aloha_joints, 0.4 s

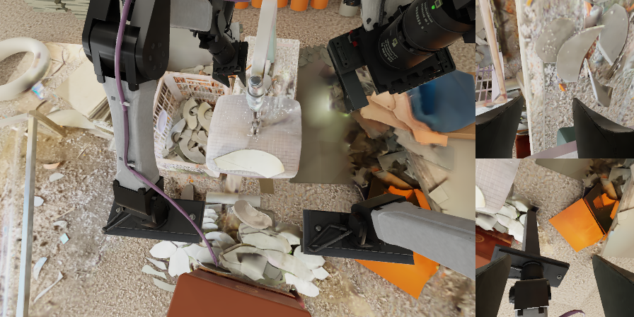R joints 22 67 80 -82 8 -4, 189 -180 747, 39 1 -92, 39 -91 15, 85. L joints -13 127 87 -32 13 -12, 426 83 488, 25 -29 -93, -9 -96 27, 52. Camera -75 0 1073, 38 9 -92, 9 -99 -5
[-0.228, 2.222, 1.521, -0.551, 0.222, -0.209, 0.59, 0.389, 1.163, 1.395, -1.434, 0.139, -0.073, 0.98]

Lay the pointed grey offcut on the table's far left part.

[-0.258, 2.215, 1.522, -0.510, 0.263, -0.252, 0.58, -0.088, 1.397, 1.778, -1.508, -0.054, -0.176, 0.99]
